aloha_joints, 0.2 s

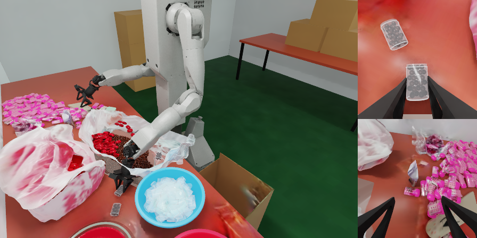R joints 7 -9 -1 97 0 -41 0, 583 -307 191, 75 -10 -65, 1 -99 16, 89. L joints 5 18 -4 -64 43 30 -26, 580 433 21, 49 27 -83, 49 -87 1, 37. Torso joints -100. Base. Camera 721 1208 967, -45 -69 -56, -84 55 0
[0.084, 0.310, -0.067, -1.117, 0.750, 0.520, -0.462, 0.42, 0.120, -0.165, -0.016, 1.685, 0.006, -0.712, 0.007, 0.99, -0.100, 0.000, 0.000, 0.000]

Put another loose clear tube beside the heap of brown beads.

[0.090, 0.309, -0.071, -1.098, 0.746, 0.504, -0.454, 0.55, 0.120, -0.165, -0.016, 1.685, 0.006, -0.712, 0.007, 0.99, -0.100, 0.000, 0.000, 0.000]
